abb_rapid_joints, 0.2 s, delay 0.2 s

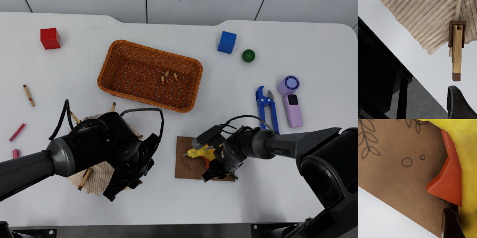R joints 30 105 -34 -8 25 2, 201 -182 21, 0 -1 -100, 56 -83 0, 29. L joints -57 90 -60 -5 63 -106, 146 45 179, -10 -10 -99, 80 -60 -2, 22. Camera 3 7 862, 38 -8 -92, -2 -100 7
T_ROB_R: MoveAbsJ [29.8,105.0,-34.5,-7.5,24.8,2.4], vmax, fine, tool0;
T_ROB_R: g_MoveTo 29.1;
T_ROB_L: MoveAbsJ [-57.1,90.5,-60.2,-4.7,62.6,-105.5], vmax, fine, tool0;
T_ROB_L: g_MoveTo 21.6;

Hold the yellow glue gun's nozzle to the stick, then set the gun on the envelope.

T_ROB_R: MoveAbsJ [29.8,105.5,-34.4,-7.5,24.5,2.2], vmax, fine, tool0;
T_ROB_R: g_MoveTo 0.0;
T_ROB_L: MoveAbsJ [-57.3,89.7,-60.0,-4.4,62.4,-105.6], vmax, fine, tool0;
T_ROB_L: g_MoveTo 22.4;
